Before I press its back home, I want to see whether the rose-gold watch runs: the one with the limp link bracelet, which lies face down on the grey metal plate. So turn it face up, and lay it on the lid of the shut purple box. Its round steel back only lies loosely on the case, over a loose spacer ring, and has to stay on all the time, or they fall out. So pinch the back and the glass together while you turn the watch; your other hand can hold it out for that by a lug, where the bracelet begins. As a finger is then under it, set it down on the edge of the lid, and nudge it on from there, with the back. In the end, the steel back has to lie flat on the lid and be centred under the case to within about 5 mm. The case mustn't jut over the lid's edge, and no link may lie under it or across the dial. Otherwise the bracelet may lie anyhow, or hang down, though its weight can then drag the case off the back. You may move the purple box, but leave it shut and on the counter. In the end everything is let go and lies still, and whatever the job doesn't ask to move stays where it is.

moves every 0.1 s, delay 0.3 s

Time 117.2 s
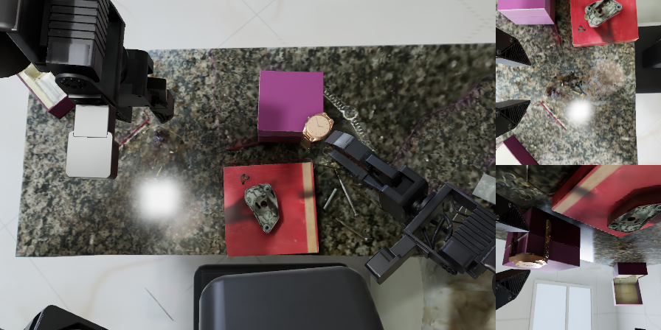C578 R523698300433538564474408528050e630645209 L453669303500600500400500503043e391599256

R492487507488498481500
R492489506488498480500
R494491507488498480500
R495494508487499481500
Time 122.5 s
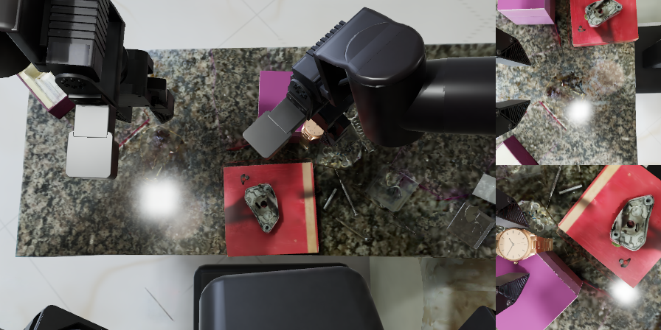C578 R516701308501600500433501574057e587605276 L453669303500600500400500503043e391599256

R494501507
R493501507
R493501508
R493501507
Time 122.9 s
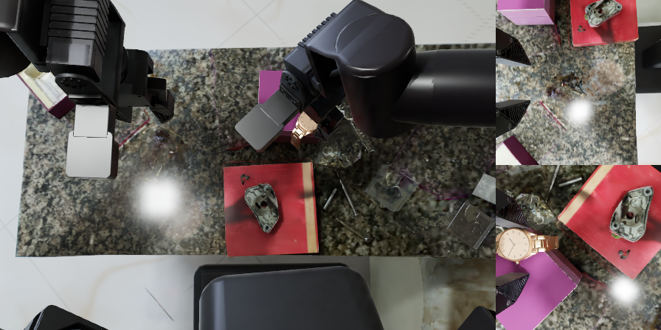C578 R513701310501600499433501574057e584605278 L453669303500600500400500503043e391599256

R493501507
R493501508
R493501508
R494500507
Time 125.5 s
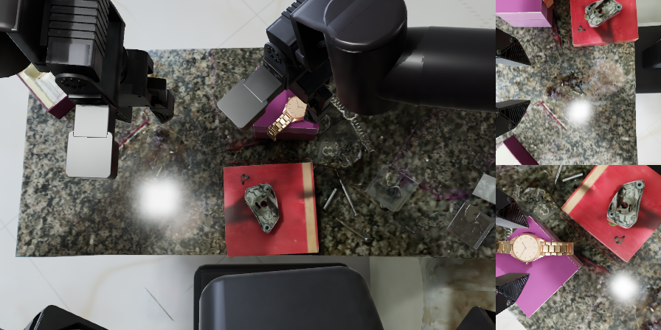C578 R509691315502600499432502574057e581603278 L453669303500600500400500503043e391599256

R500495502
R501498501
hold
hold
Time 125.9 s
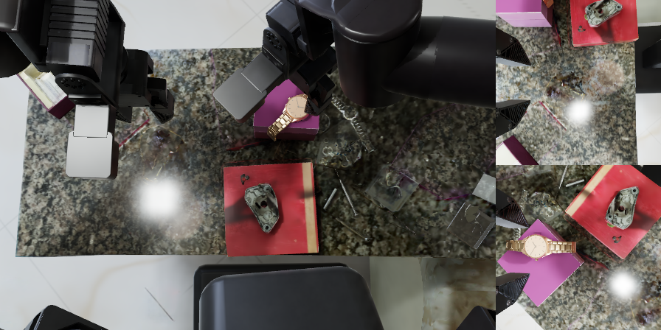C578 R508683315501600500432501574057e581600276 L453669303500600500400500503043e391599256

hold
hold
hold
hold
hold
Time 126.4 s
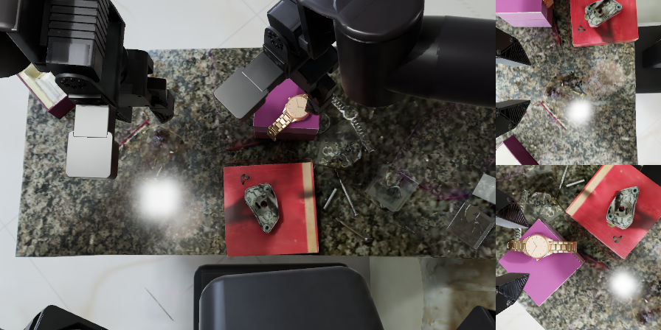C578 R509683316501600500432501574057e581600276 L453669303500600500400500503043e391599256

hold
hold
hold
hold
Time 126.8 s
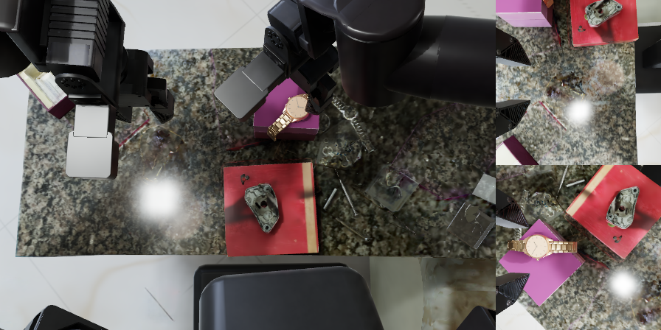C578 R509683316501600500432501574057e581600276 L453669303500600500400500503043e391599256

hold
hold
hold
hold
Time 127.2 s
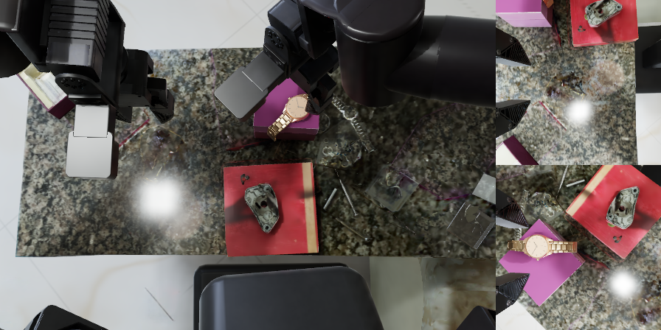C578 R509683316501600500432501574057e581600276 L453669303500600500400500503043e391599256

done
